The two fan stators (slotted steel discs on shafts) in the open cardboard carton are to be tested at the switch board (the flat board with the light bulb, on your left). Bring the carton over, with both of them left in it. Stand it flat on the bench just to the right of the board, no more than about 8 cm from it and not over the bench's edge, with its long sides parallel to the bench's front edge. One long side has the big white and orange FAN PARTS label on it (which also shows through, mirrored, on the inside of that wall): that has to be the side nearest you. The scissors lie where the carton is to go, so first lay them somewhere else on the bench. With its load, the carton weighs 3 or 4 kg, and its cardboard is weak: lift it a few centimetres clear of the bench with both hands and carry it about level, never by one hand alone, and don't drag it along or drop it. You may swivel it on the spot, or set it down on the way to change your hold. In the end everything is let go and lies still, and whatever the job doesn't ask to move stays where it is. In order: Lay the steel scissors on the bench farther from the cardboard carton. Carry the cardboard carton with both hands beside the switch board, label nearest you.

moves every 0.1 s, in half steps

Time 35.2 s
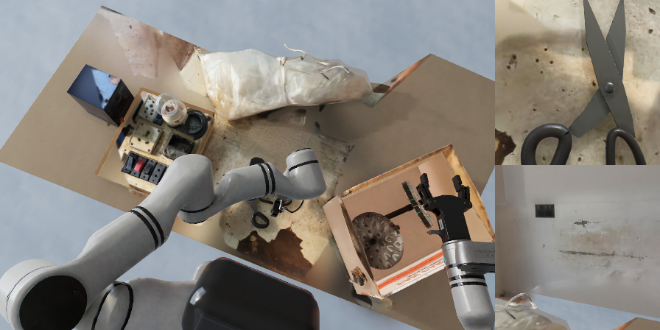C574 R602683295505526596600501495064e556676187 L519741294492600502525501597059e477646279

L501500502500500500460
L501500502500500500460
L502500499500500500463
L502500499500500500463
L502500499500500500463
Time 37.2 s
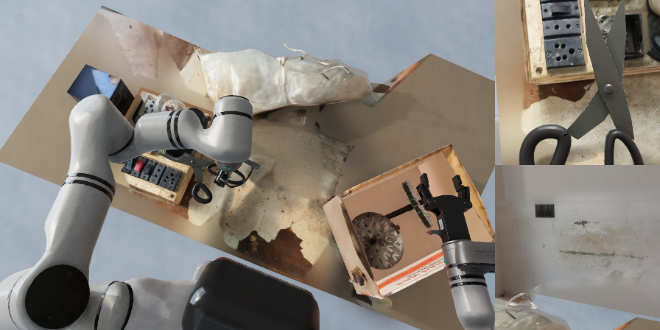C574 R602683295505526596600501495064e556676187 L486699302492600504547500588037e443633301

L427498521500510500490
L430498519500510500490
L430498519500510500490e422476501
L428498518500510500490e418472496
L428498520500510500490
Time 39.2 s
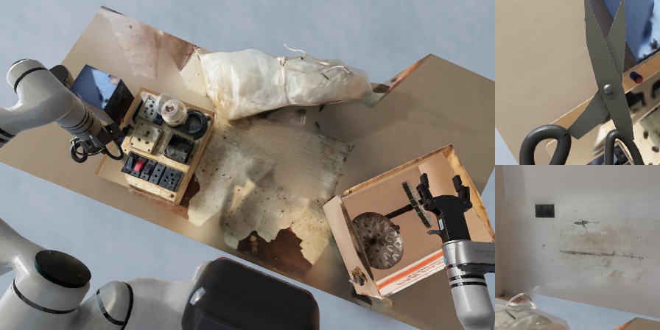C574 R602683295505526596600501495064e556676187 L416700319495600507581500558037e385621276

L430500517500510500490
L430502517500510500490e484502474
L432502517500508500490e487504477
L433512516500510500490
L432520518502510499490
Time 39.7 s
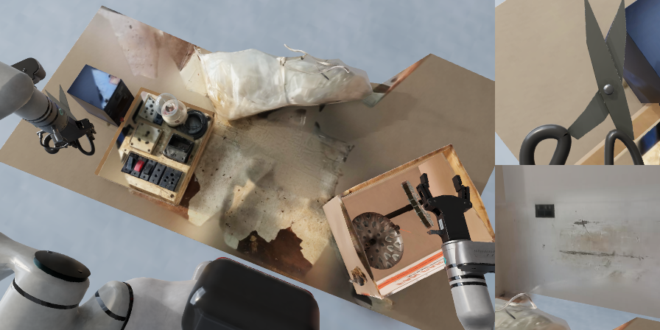C574 R602683295505526596600501495064e556676187 L400701323495600507587501549037e381620270

L436520517502508499490
L442530515500508500490
L448542515502508499490
L454546513502508499490
L463554509
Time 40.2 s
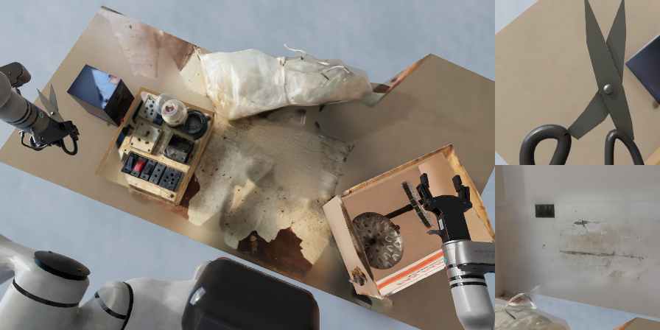C574 R602683295505526596600501495064e556676187 L385710326496600508591500541037e381624268

L474564510500502500490
L482566509500504500490
L484564510
L486562509502504499490
L490556508
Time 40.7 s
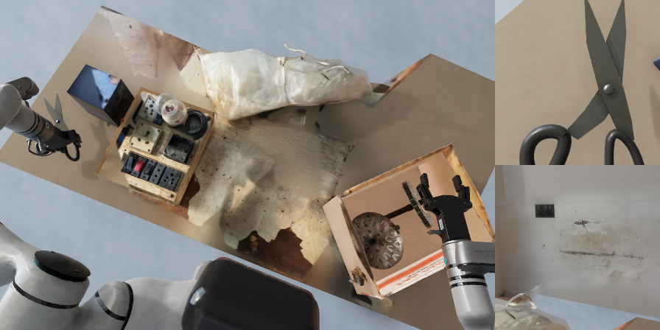C574 R602683295505526596600501495064e556676187 L379728327496600507592500539037e384634270

L494540507
L498532507
L498528507
L500526504
L498520505
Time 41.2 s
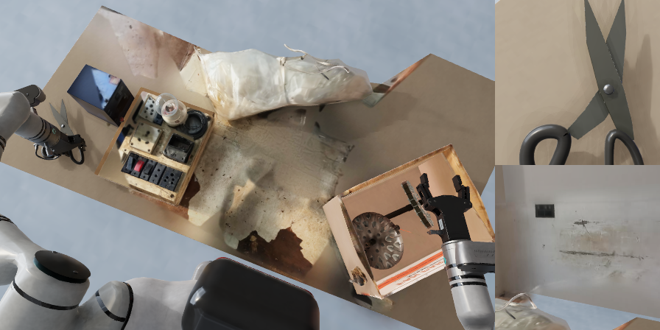C574 R602683295505526596600501495064e556676187 L378735327497600507592500539037e387638271

L498516505
L498512507
L500512504
L498514505
L498514505
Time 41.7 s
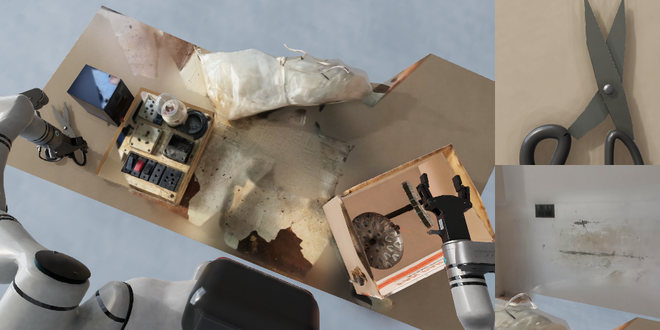C574 R602683295505526596600501495064e556676187 L378739327497600507592500539037e389640272

L500506506
L502500506
L503500503
L503500503
L501500504
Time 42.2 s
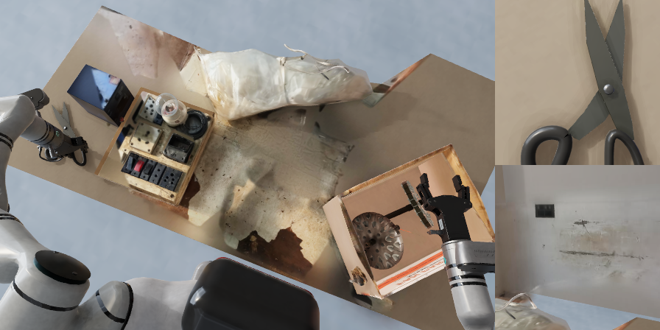C574 R602683295505526596600501495064e556676187 L378740328496600508592500538037e389641273

L501500504
L501500504
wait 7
L503498501500502500527
L503498501500502500527
R494500502497498497500 L501474502500502500524
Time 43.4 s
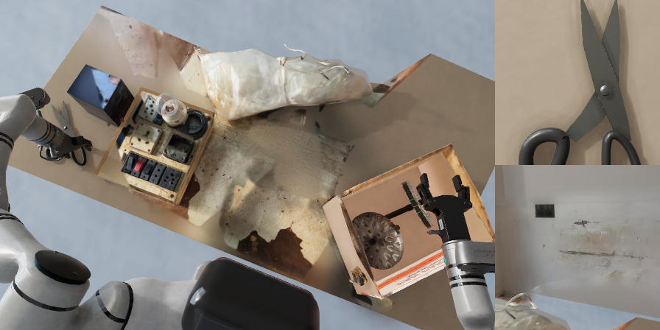C574 R602683295505527596600501495064e557675187 L379740328497600508593500537060e389640272

R491502503493494494500e530486472 L499452498500500500507
R484502504491492493500e541482468 L509438497503500501500
R493502498488492491500 L526440490502504499500
R492504501488492491500 L534442489500506500500
R486502503488490490500 L538448488500506500500
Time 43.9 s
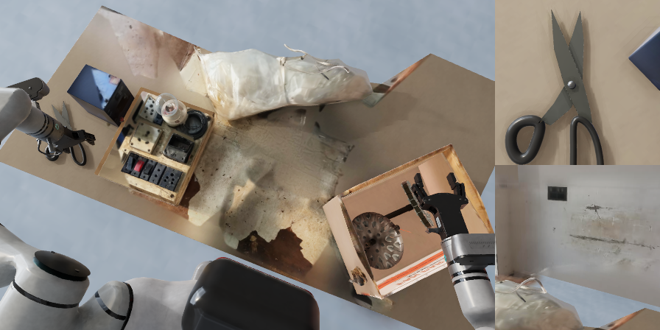C574 R599683296500535594600495502064e564672183 L387726328499599510594498534063e384634269

R484502502488490490500 L545450490502506499500
R485502501488490490500 L545452488502506499500
R492502501493492492500e525488493 L525470493
R492500501493492492500e527486492 L527470492502504499500
R490502497491492493500 L541460489502506499500
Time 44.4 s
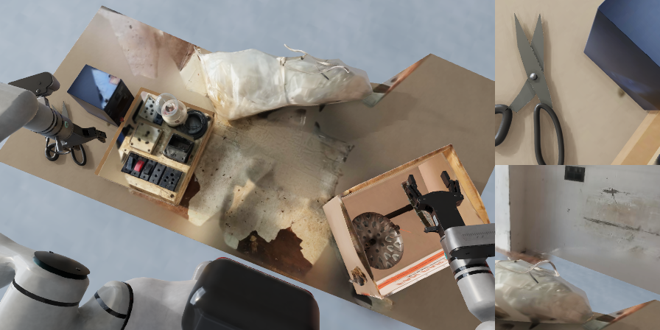C574 R596684296496543590599489510064e571670182 L398716327501599512596495529063e381629267

R489502498488490490500 L550452490504508499500
R493502498491494493500 L527470492e499498498
R493500498493492492500 L527472492501504502500e501498502
R492504495488490491500 L538466488501504502500
R490502495488490490500 L551452494504508499500
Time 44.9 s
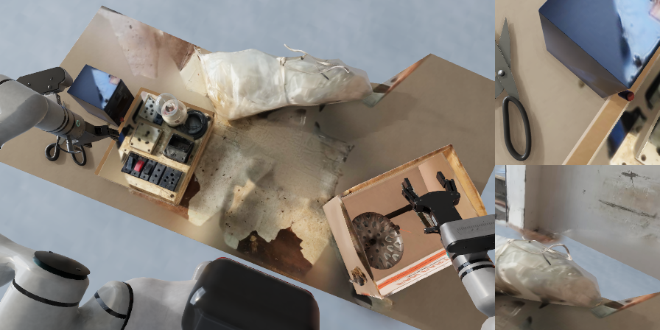C574 R594685295493551586597484518064e577667183 L410707325503599515597493524063e381627268

R495500498493494492500 L528468496
R494502496492494495500 L530472495502504499500
R493504494488490491500 L543466490502506499500
R493502494488488490500 L557456492504508499500
R495502491488490490500 L557460492504508499500
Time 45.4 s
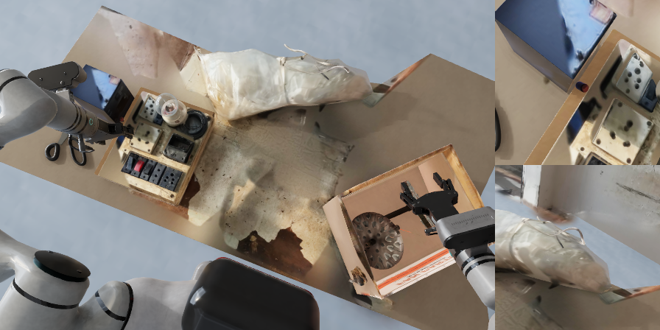C574 R592685294490559580594479527064e584663185 L422698323507598517598490519063e382624271

R494502489488490490500 L559464493504510499500
R497502491488488490500 L559468491504508499500
R498502490488488490500 L560472491504508500500e522504532
R498502488488490490500 L562476488503510501500e526506537
R497502486488490490500 L562478494504510499500
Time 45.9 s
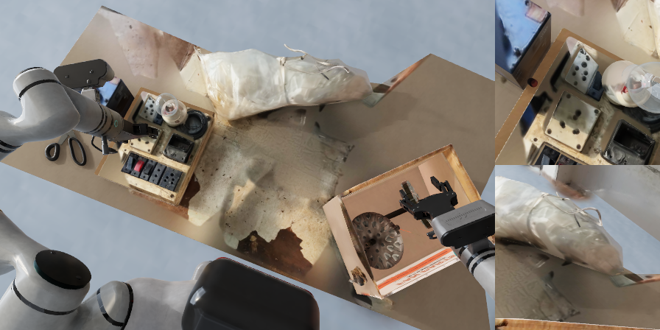C574 R591686291489569572589475538064e590657188 L439691321510598519599488511063e388624279

R499500485488488490500 L563482492506508498500
R501500485486488490500 L566488489504508499500
R503502486486490492500 L565488491504510499500
R503502486488490491500 L566490493506510498500
R505502483488490490500 L567496492506510498500
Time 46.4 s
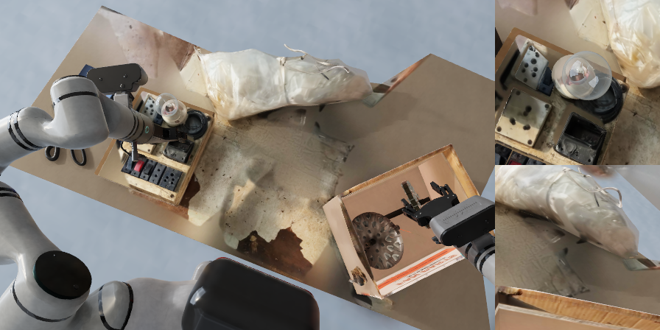C574 R592687287489577563583473548064e596651191 L456688318514597521599485503063e396624288

R505500483488490490500 L565496491506510498500
R506500483488490490500 L567496492506508498500
R508500482486488490500 L567498492506508498500
R508500482486488492500 L567498492506510498500
R509500484488490491500 L567500490506510498500e562518529
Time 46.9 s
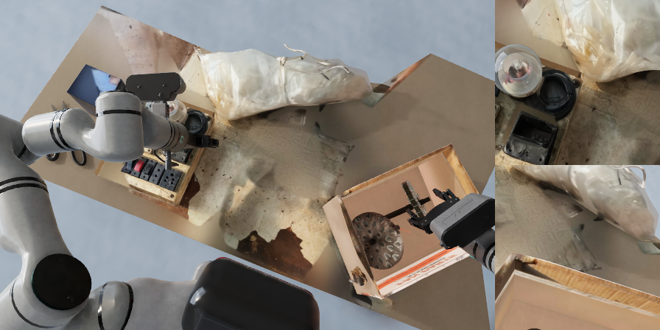C574 R594687282490585552576472559064e601645194 L474688315519595524598482495063e409626296

R510502479488490490500 L569500490506508498500e567518526
R510500481488490490500 L568500488504508499500
R512500481488490490500 L567498490506508498500
R514498480488488490500 L569500492506508498500
R514500480486490492500 L567500490506508498500
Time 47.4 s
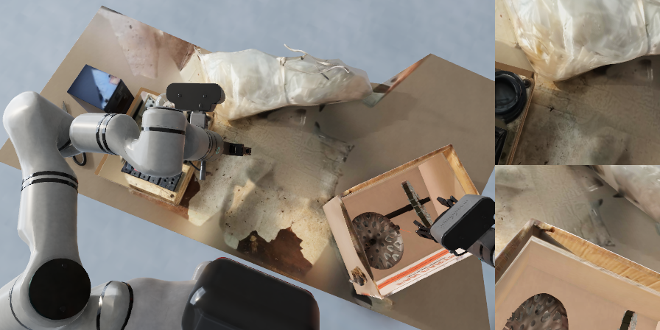C574 R597687277493591542568473569064e604639197 L492688312523594525597480486063e425629301

R515498482486490492500 L569500490506508498500
R516498479488490490500 L571500489506508498500
R517498481488490490500 L569500490505508496500
R518500479488490490500 L569502490505508496500
R518498480488490490500 L569502490506508498500
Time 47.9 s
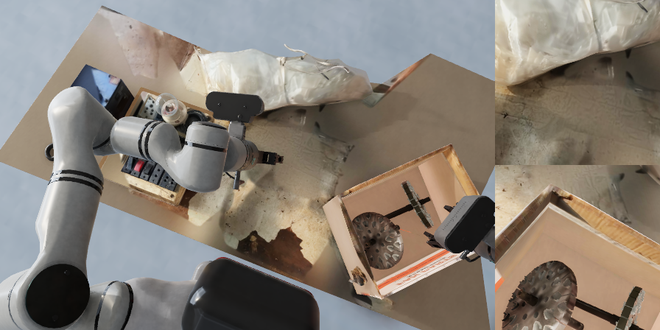C574 R601687272498595531559476577064e606634200 L509688308527592527595479478063e440630302

R518500480486490492500 L568502488506508498500
R521500482488490491500 L568502488505508496500e558514489
R522500479488490490500 L570504487505508496500e558514485
R522500479488490490500 L567504486503506497500
R525500482488490490500 L567504486504508499500
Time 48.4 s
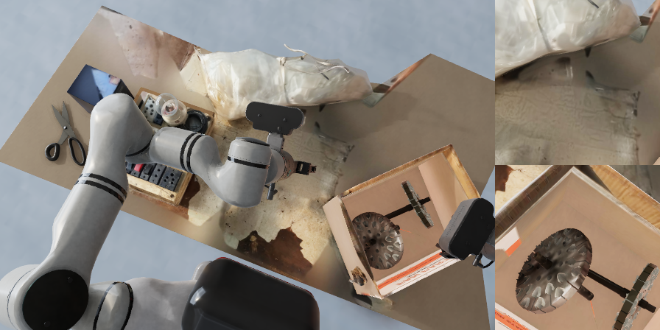C574 R605688267503598521551480584064e607630202 L525689305531591527593477471063e453631300

R527502480488490490500 L568504488506508498500
R525502482488490491500 L567504486506508498500
R525504482488492491500 L567504486506508498500
R527504481488492490500 L570504487505508496500
R527504481488490490500 L567504486505508496500
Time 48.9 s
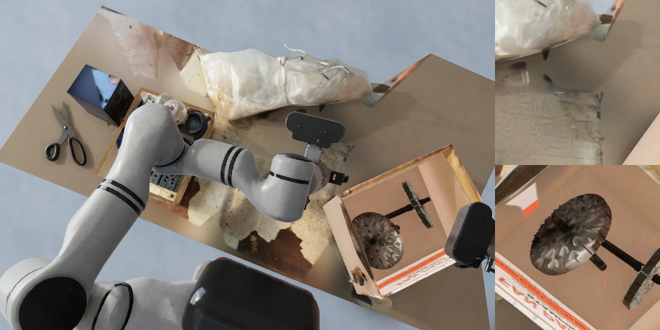C574 R612689262510599510541487590064e608626205 L545691300536589528589475463063e467630295

R528504483488490490500 L565506487506508498500
R528506483488492490500 L565504485506508498500
R525506487488492491500 L557504488506506498500
R518504491492494495500 L540502492
R515504494494496496500 L530502495504504499500
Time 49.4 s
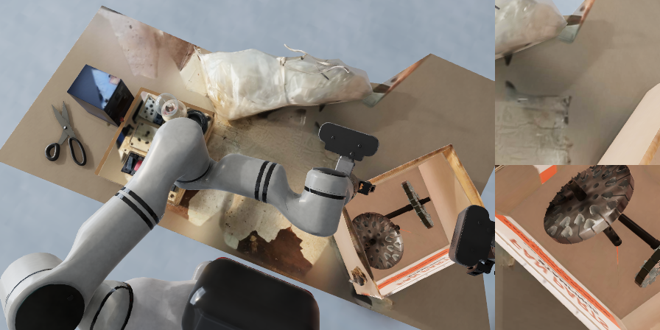C574 R618691258516599502533493594064e608625207 L558692297539587528587475457063e477629288

R512504493496496495500 L528500496
R511504494496496495500e502488499 L525500499502502499500
R509504495e502488499 L521500499
R508500497497498499500 L515500499502500499500
R508502497 L513500500
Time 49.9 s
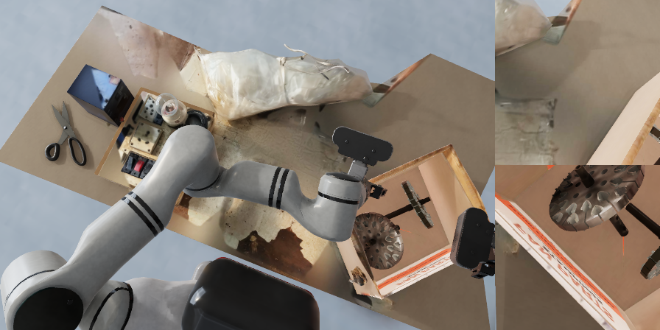C574 R620692257518598499531495595064e608624207 L564692295540587528586475455063e480628286

R506502498497498497500 L513500501502502499500e506484500
R508502497 L513500501e504482500
R506502500497498499500 L511498502
R504502499 L504498505
hold
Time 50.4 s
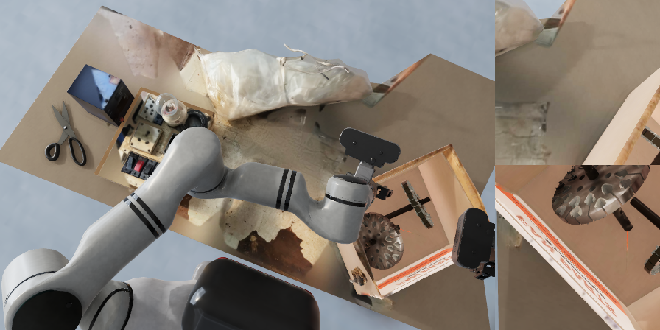C574 R621692256520598497530497595064e608623207 L567692295541586529585475453063e482625284

hold
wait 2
R500514506 L498514507
R497526510 L498526511
R498538507 L500538511
R501538504 L504538511
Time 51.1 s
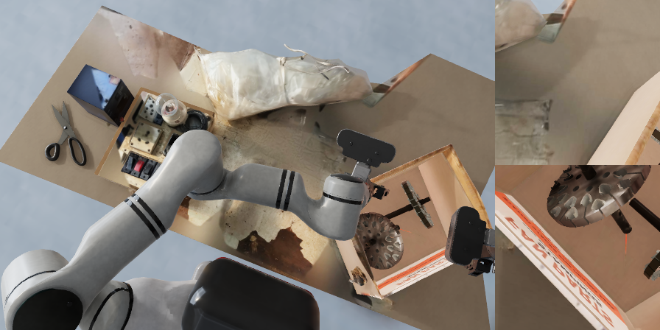C574 R621698258520598498529496596064e607626208 L567698296541587528585475454063e482628284

R503536497 L505534507
R501522497 L502518506e499496503
R501518497 L502514506e500492504
R502518499 L505512507
R503520497 L503514508
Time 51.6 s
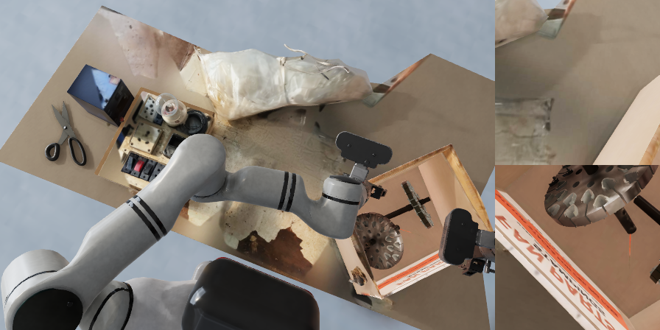C574 R621703258520598498529496596064e607629208 L568703297541587529585475454063e482629283

R503518497 L503516501
R503516497 L501516504
R501516497 L502514506e501494502
R501516497 L502512506e501490502
R501510497 L503504503
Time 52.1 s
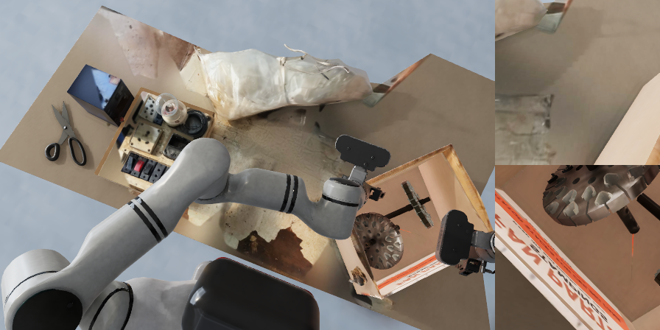C574 R622706258520598498529496596064e606631208 L568706297541587528585475453063e483629282

R501504497 L501500504
L500500504
hold
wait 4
R500500500500500500460 L499498503501500497460
R500500500500500500460 L501498502501500497460
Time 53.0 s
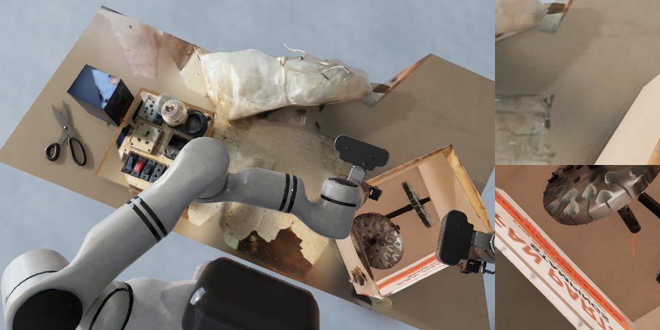C574 R622707258520598497530497595044e606631207 L568706297542586529585474454042e483629283

R500500500500500500460 L501498504502500499460
R500500500500500500467 L501498502502500499467
R500498504502500499476 L501498502501500502478
R500498504502500499476 L501498502501500502478
R500498504502500499476 L501498502500500500479
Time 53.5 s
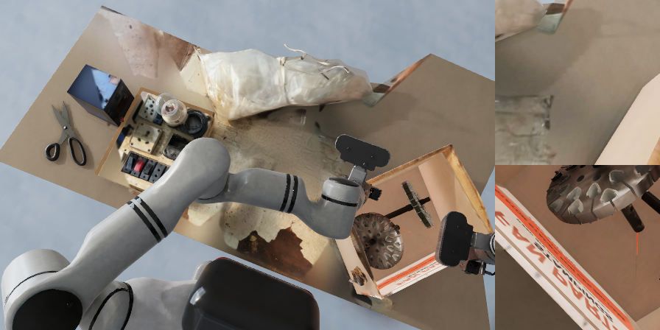C574 R622707257520598497529497596025e606631207 L568706297541587529585475453021e483628283

R500488504 L501480502
R500476504 L501460502
R501462504 L504448505
R511452507 L514442508504500494490
R505446507502504495490 L509438514504502494490
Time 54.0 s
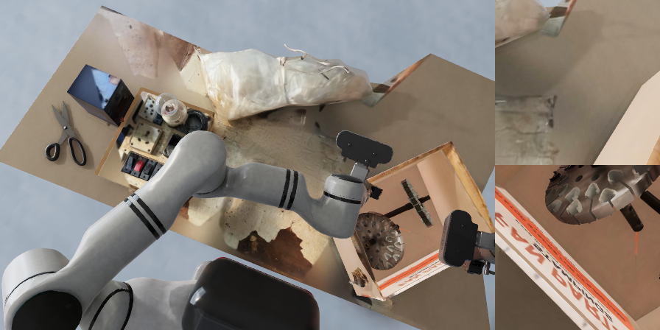C574 R620703257518598497529498596024e607629208 L566701297539588528585476454021e483625284

R492442503500506496490 L503436514502504495490
R470456505501510497490 L486448524502508495490
R451470507503514497490 L474464533502514495490
R437486508503514497490 L463478539500514496490
R435490509501512497490 L463484539500512496490
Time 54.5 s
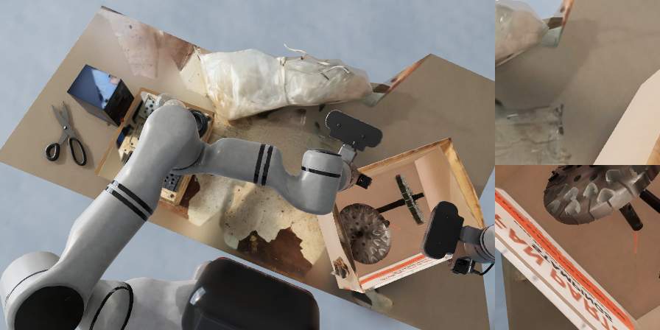C574 R608696257519598495540497592024e606627212 L558694302542588524580477444020e472622293

R437492508501514497490 L465486538500512496490
R436492506501514497490e494488536 L467486538502514493490
R436494506501514497490e494480536 L468486535502514493490
R439490508501512497490 L470484534500514494490
R440490509501512497490 L472482534500512494490
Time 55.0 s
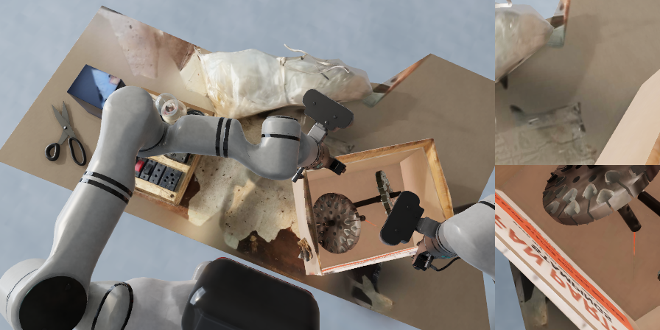C574 R592696258518598493551497586024e604627221 L548695308545588518572477434020e459624300

R437494508501514497490 L469482533500512494490
R436494506499514498490e482478549 L471482532500512494490
R436494506499512498490e483468551 L473482531502512493490
R441490507500512496490 L475480530502512493490
R440492509500514496490 L476478532502512493490
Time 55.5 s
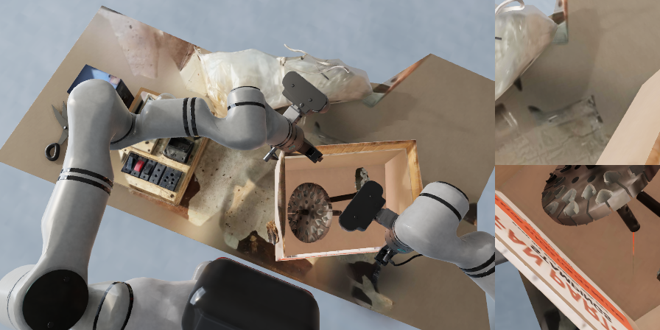C574 R572695259517598490563497578024e598625234 L536695315546588511562477425020e446624303

R437494508501514497490 L475480530500512494490
R436496506499512498490e465474551 L474482529499512492490
R437496508499512498490e463466550 L476482528499512492490
R438492510501514497490 L477482530500510494490
R438492510501514497490 L479478529500510494490
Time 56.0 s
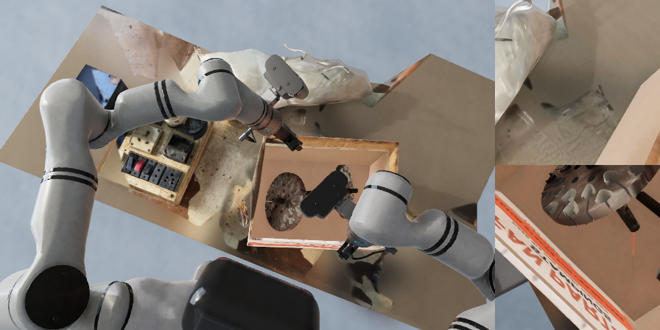C574 R557696261515598488572497570024e589623246 L527695321548588505552477418020e437625303

R435494509499512498490 L475482526500510494490e473510497
R434496507499512498490e448480543 L475482524500510494490e475510496
R434496507499514498490e446476539 L477484523500512494490
R435492509499514498490 L477482523498512494490
R436494511501512497490 L477480523500510494490
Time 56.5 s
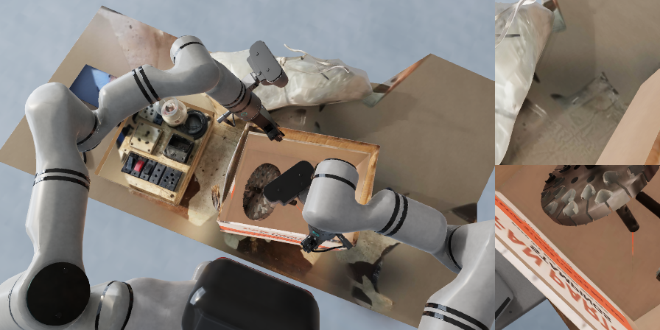C574 R537695263513598486581497559024e574620256 L517695327548588498540476411019e432627303

R435496509501512497490 L478482521500510494490
R435496509499514498490 L478484521498512494490
R435498509499514498490 L480484520498510494490
R443498508499512498490 L483484517500508494490
R462498506499508498490 L494482513500506494490
